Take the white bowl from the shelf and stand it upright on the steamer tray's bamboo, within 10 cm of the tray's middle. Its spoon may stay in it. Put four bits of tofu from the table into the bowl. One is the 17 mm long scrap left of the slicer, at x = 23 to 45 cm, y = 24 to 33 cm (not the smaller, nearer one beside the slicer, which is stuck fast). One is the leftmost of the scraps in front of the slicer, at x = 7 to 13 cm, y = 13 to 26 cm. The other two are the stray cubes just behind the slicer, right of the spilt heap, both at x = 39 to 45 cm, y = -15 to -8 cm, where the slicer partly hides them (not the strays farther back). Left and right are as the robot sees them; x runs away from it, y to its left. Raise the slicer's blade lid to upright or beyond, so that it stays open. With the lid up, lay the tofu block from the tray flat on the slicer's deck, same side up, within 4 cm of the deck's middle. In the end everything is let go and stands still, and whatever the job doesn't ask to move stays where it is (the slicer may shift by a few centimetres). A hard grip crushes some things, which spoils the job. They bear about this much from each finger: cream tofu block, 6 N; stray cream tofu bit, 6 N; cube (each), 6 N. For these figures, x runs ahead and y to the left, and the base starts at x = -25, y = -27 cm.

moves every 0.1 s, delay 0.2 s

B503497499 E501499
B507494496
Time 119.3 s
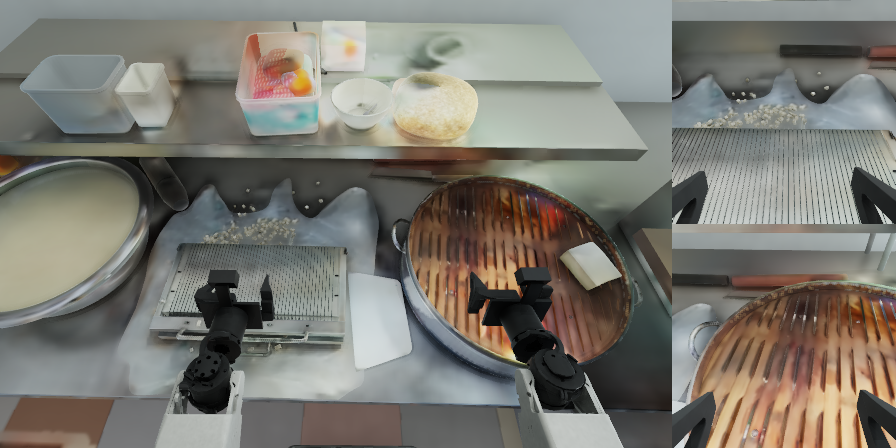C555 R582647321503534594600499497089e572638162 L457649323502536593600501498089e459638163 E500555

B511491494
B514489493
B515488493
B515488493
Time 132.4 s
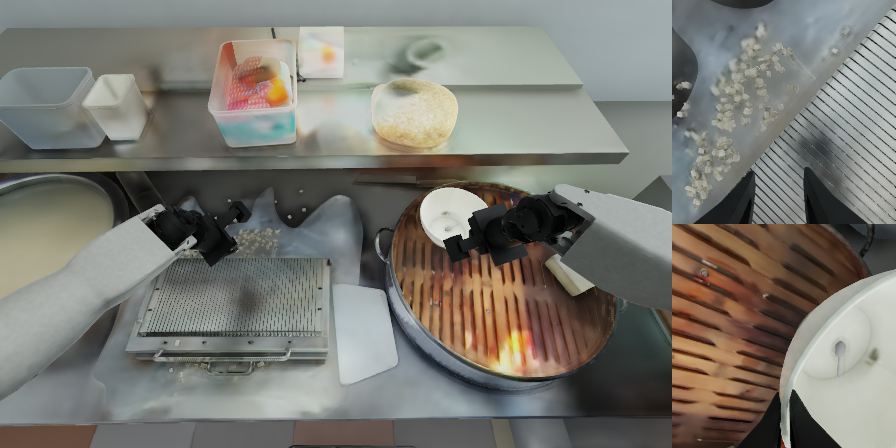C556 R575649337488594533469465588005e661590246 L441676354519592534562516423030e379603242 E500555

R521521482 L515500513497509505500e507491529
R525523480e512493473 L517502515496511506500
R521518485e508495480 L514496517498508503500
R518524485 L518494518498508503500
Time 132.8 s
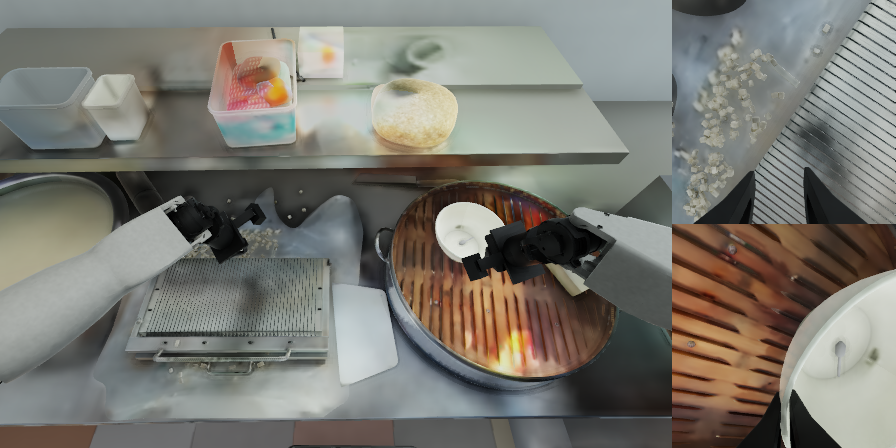C556 R582654332488594533469465588005e665587239 L445679355516595528553515417030e381602249 E500555

R518531485 L519500514496510505500
R518530487 L517502515497510506500
R518532490 L526500518496513504500
R512535492 L528502519494516506500
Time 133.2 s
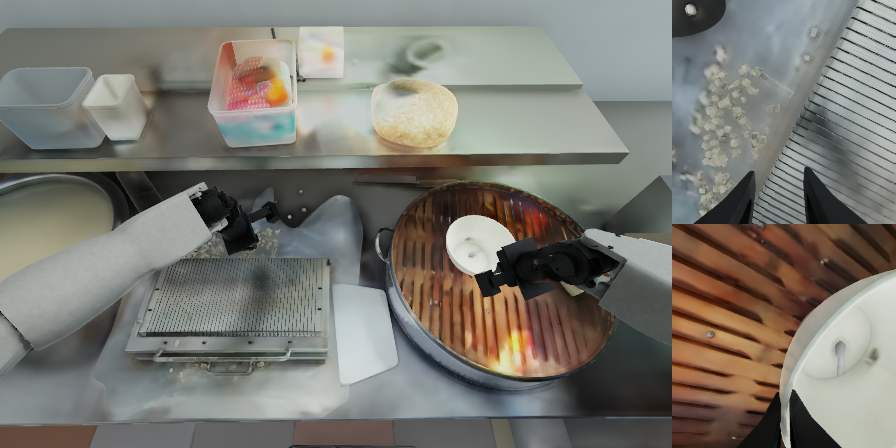C556 R589662328488593534468464588005e667585233 L450680359513597520541513410030e387601260 E500555

R506532495 L530502523495517508500
R502527496 L534500524495517507500
R498516497499499501532 L531503522495515506500
R500500500500500500531 L500500500500500500500 B500500500
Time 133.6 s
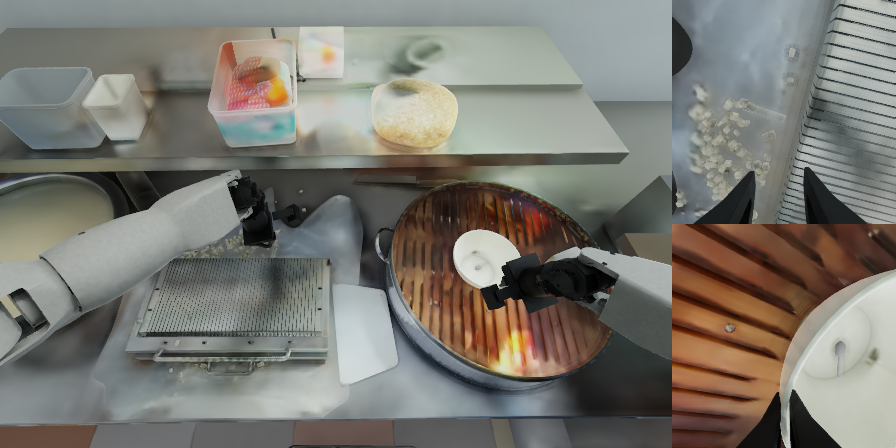C556 R595673326489594533469466589005e667586231 L460684363507599508519506402030e395599273 E500555

R500500500500500500524 L500500500500500500500
R500501498499500500506 L491505495
R500502497 L493506502
R501503497 L506498501
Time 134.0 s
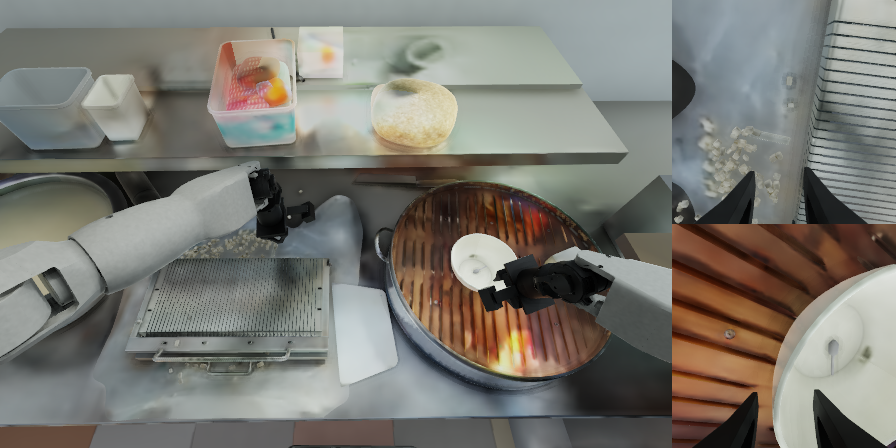C556 R594674327489594533469465588035e667587231 L461686365503600504511503401030e401598279 E500555

R501504497 L506497501
R501504497 L503497501
R500504496 L502498501
R500503497 L501498502
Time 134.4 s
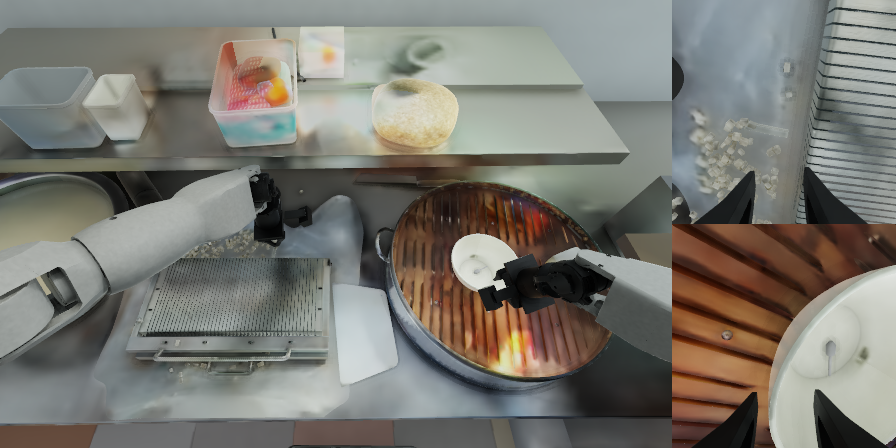C556 R594674327489594533469465588035e667587231 L463687365503600503510503401030e401599279 E500555

R500503497
R500502498
hold
hold
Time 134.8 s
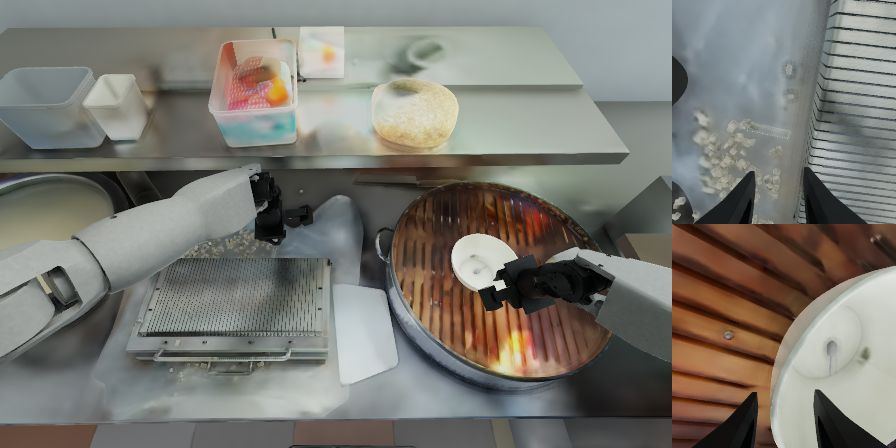C556 R594674327489594533469465588035e667586230 L463686365504600504510503401030e402599280 E500555

hold
R503486495 L507511499496502496491
R505472490500501501500 L514522500492505493491
R506477493 L511518500495503495495
R511480495500504501500 L514520498495503495500
R510479492499507503500 L516526496492505493500
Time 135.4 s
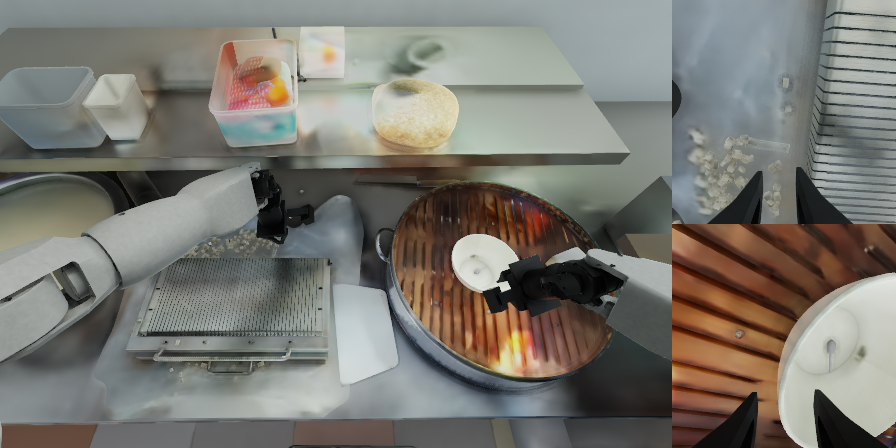C556 R594668324487594532469465589035e669583229 L466689366509600498507498400020e405600281 E500555

R513476489498511506500 L515532499491505493500
R519476492498514507500 L519532497491505492500
R522482490496516508500 L520532497491505492500
R521485489496516509500 L518532497491505492500
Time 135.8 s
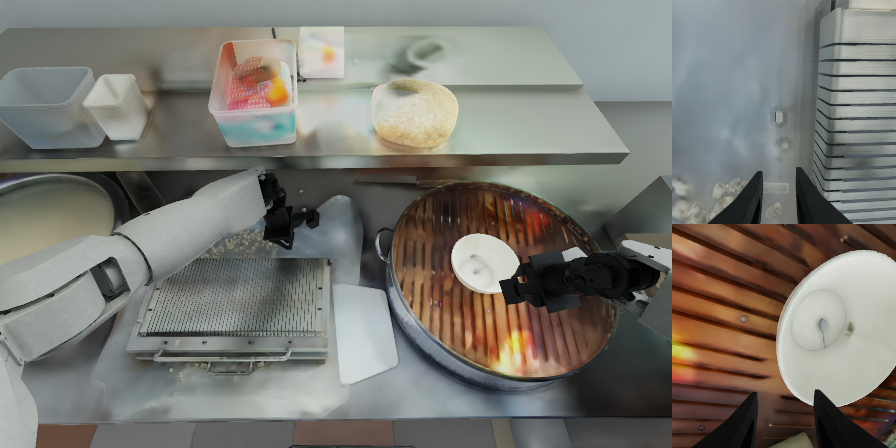C556 R597659321484593532483466592035e672574225 L471698367519597487499487401020e414604284 E500555

R520484489497516509500 L512521498495502496500
R522484490497517508500 L507510497
R523485489496517508500 L501503498
R523485490496517508500 L497502498
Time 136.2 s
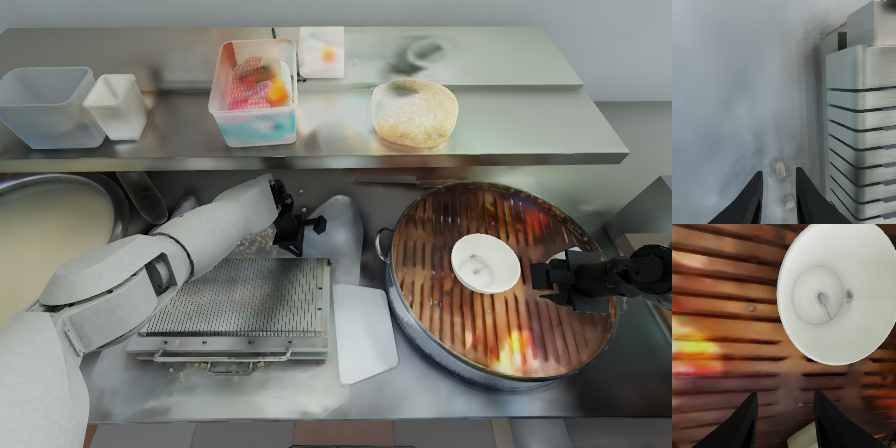C556 R605651317477592531513471595035e676561218 L478707366526594477492479403020e427609288 E500555

R523486490496516508500 L497502499
R523486489497516508500 L497502499
R523487489497516509500 L498502499
R524487488496516509500 L499502499
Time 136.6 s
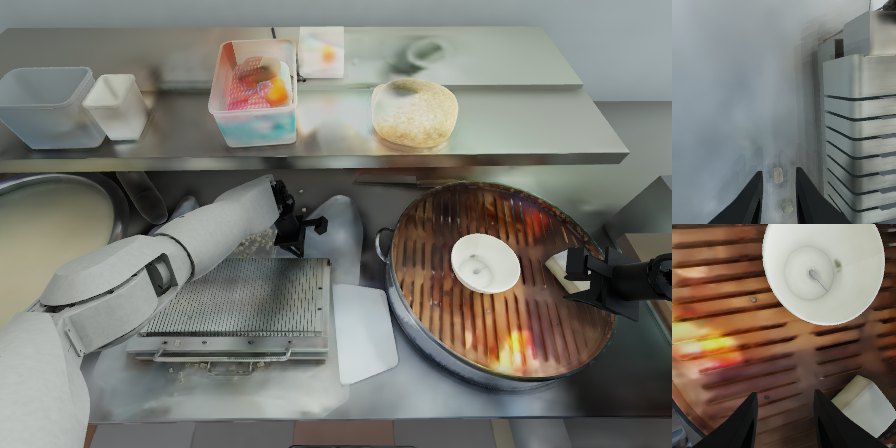C556 R613646313472591532539480590035e677548212 L478707366526594477493479403020e427609288 E500555

R522487491497515508500 L499502499
R520487494499513506500
R516490496499510504500e497476492
R510494498499506502500e498485497
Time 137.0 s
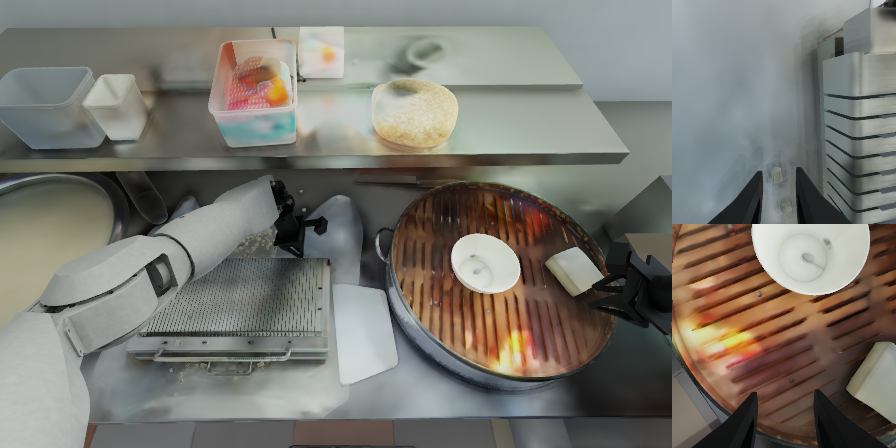C556 R619642308467589532557491582035e677538207 L478707366526594477493478403020e427609288 E500555

R508497496499505502500
R507500493498506503500
R508496497499505503500
R509494499500505502500
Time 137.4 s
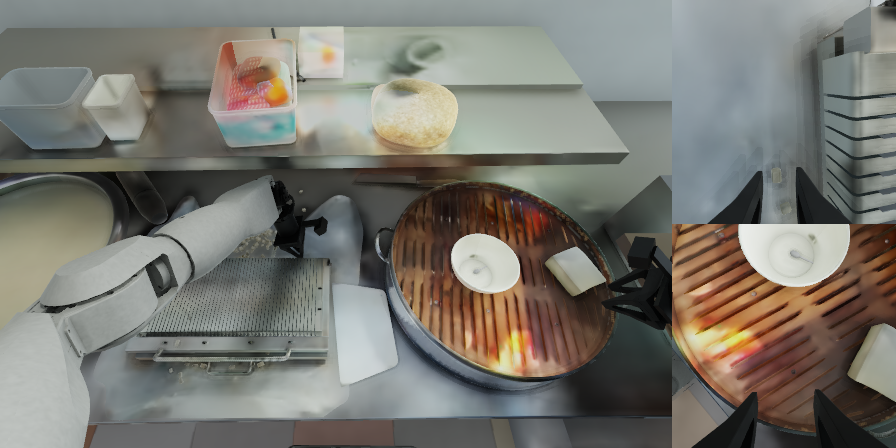C556 R622640306466588534566497575035e676531205 L477707366526594477493478403020e427609288 E500555

R508495499500505502500
R508496497499505502500
R506496499500504502500
R504497501
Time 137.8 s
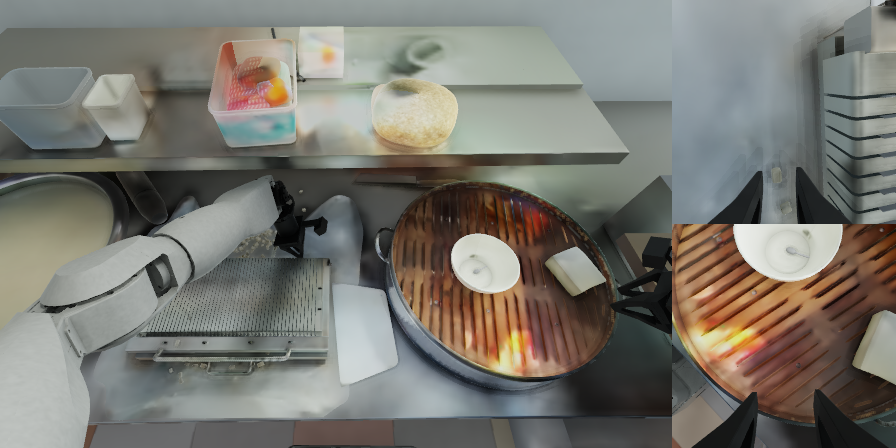C556 R625638305464587535571501571035e676529203 L477707366526594477493478403020e427609288 E500555

R503499501
hold
hold
L497504499
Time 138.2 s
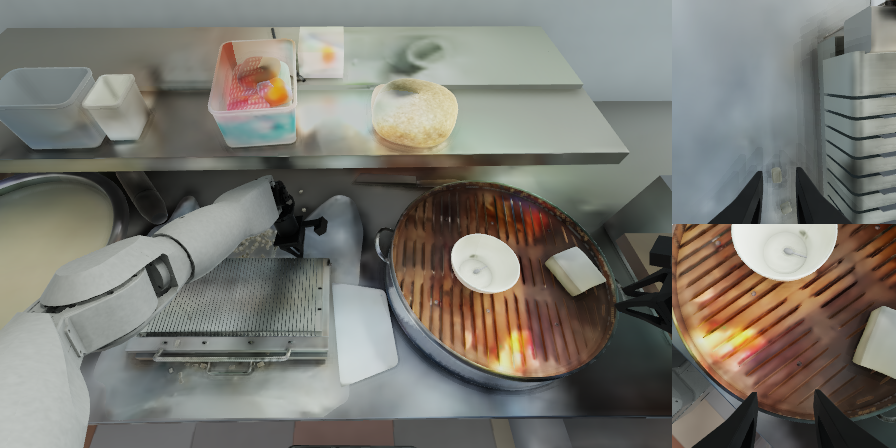C556 R625637305464586536572501570035e676527202 L477707366526594477493478403020e427609287 E500555

L495508499
L495508499
L498508499
L501507499
L503507499
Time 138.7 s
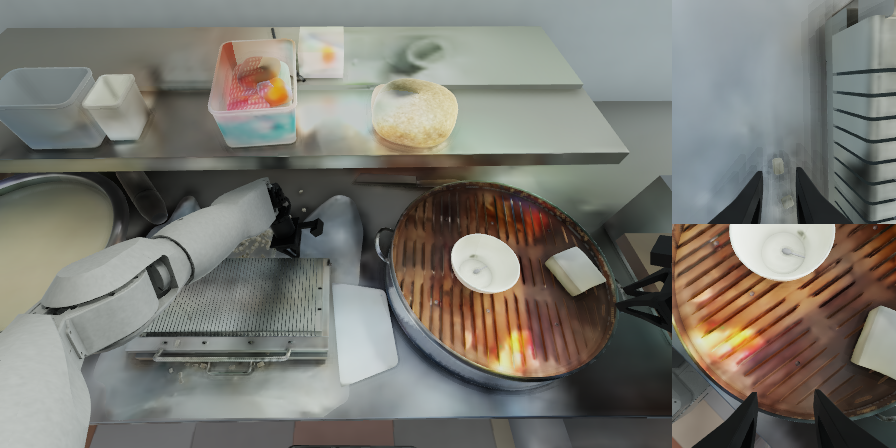C556 R626637305465586536572501569035e676527202 L475710366525594478494478403020e427610287 E500555

L503507499
L502508499
L502507499
L502505499
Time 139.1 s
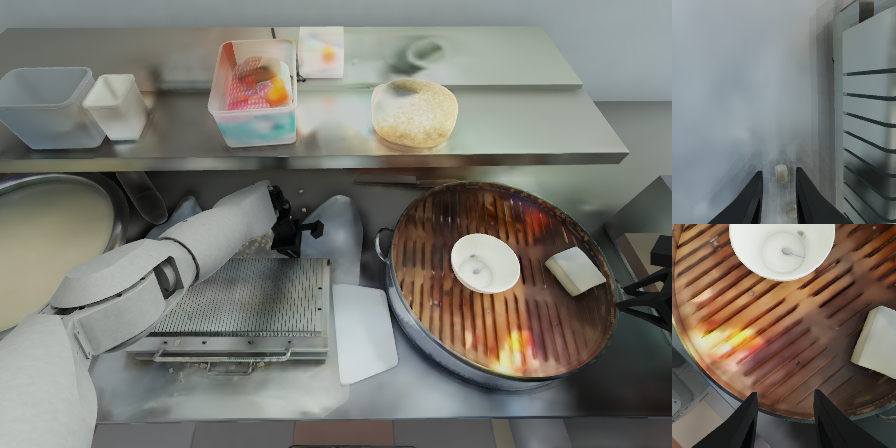C556 R626637305465586536572501569035e676527202 L475712366526594477494478403020e429611287 E500555

L503504499
L503504499
L502505499
L502504499
L502504499
L502504499
L502504499
L502504499
L502504499
L502504499
L501504499
L502504499
L503501499
L504497499
L503501499
L503505498
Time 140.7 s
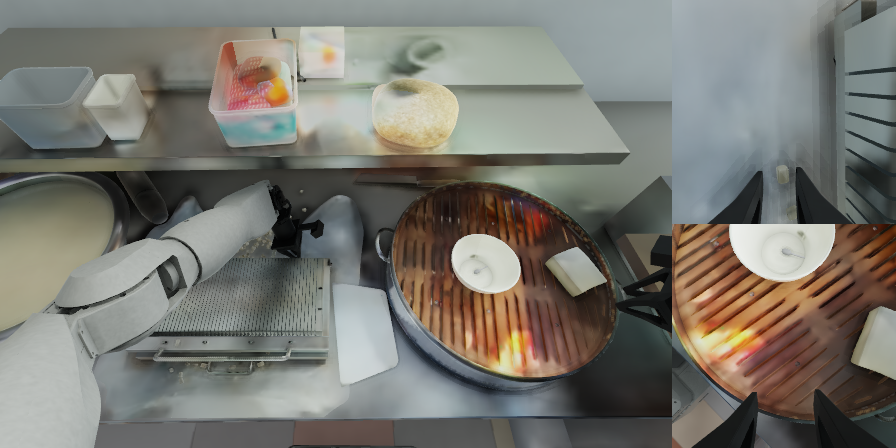C556 R626637305465586536572501569035e676527202 L475712366526594478494479402020e430611288 E500555

L502505498499501500488
L501504499500501501488
L502503496499501501495
L501503494
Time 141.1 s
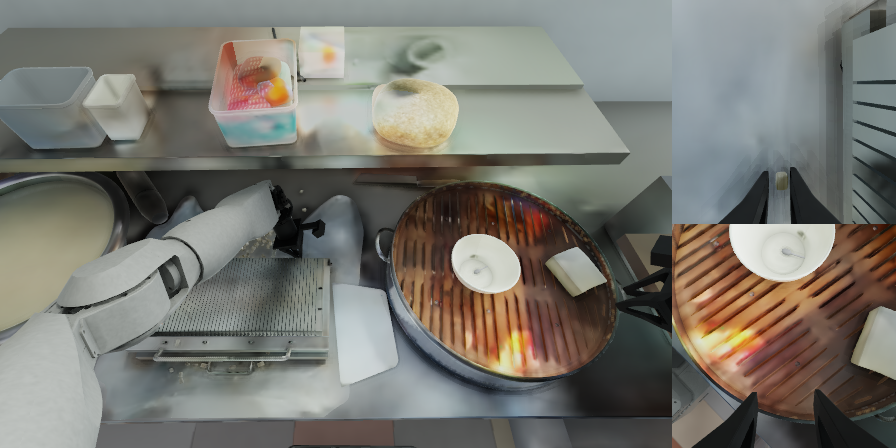C556 R626637305465586536572501569035e676527202 L476712367526594479494480402009e430611288 E500555

L501503494
L501503494
L501498495
L500494495
L498488497500500501500
L495482503503500502500
